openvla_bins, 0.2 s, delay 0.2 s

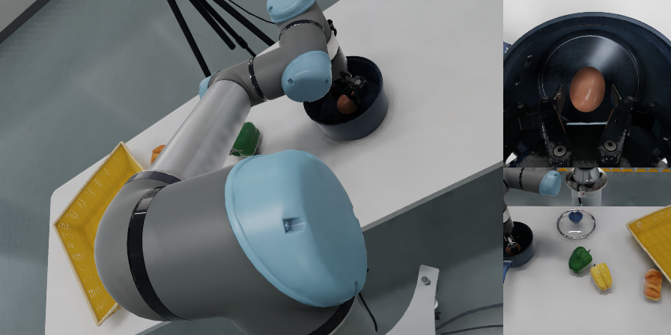R 210 -152 878, 50 40 77, 66 41 -63, 61. Camera 760, -50 -40 -77

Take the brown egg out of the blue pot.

129 129 129 128 128 128 175
